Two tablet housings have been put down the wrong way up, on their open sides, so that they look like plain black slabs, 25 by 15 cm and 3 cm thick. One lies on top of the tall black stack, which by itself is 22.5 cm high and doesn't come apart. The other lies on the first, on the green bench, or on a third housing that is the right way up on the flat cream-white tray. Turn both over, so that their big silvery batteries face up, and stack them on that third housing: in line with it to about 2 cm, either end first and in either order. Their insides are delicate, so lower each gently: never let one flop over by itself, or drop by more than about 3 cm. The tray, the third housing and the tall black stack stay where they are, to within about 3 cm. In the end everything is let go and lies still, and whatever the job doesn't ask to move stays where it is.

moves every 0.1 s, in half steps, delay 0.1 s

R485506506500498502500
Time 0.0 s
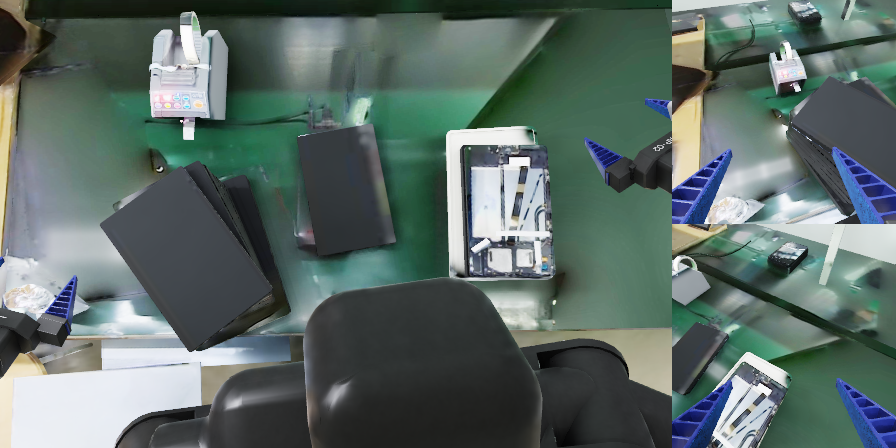C581 R600695318458561568584497555104e634661209 L401694265520557580597499476104e418654152

R470512512497496506500
R438524525494492511500
R416534536492488515500
R397544541489486519500
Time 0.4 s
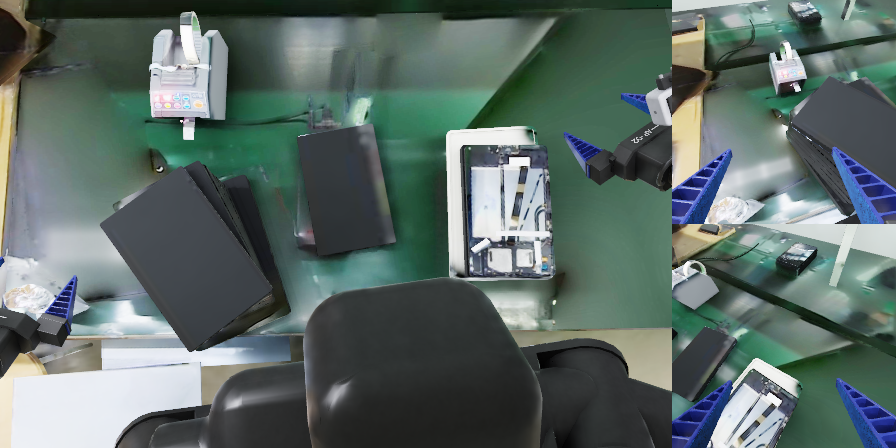C581 R589700323450560563581504559104e635659217 L401694265520557580597499476104e418654152

R390550546487486520500
R386552545485484518500
R394550542485484516500
R437532527491492509500
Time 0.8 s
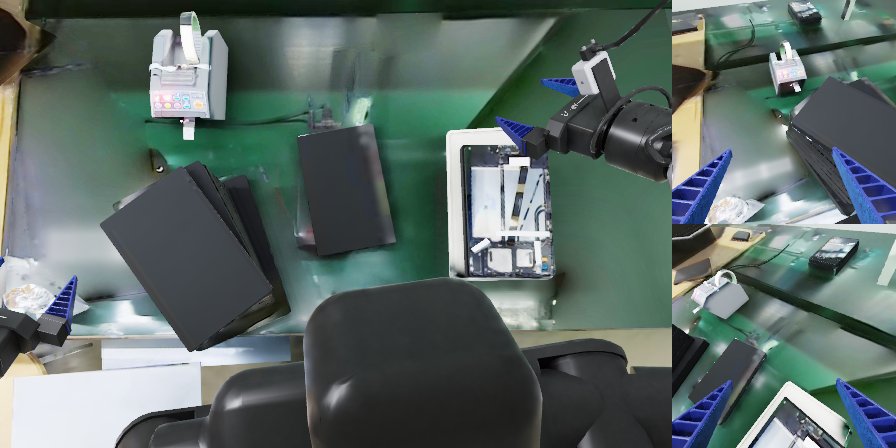C581 R565710332435557551572522566104e635656236 L401694265520557580597499476104e418654152

R439536527491498503494
R414550535490498500495
R402562530493504495500
R441540513497506493500
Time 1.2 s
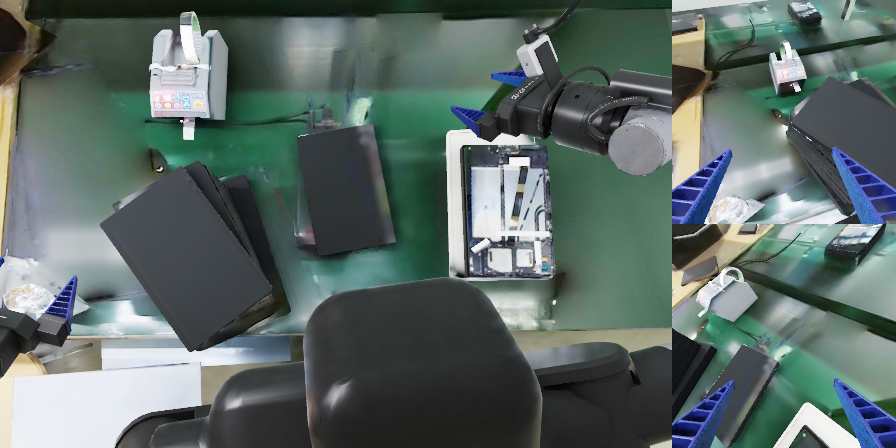C581 R551720339438561549574525563099e630660251 L401694265520557580597499476104e418654152

R441538505497506491500
R460530510499508492500
R439542505498508490500
R431566514495520481500
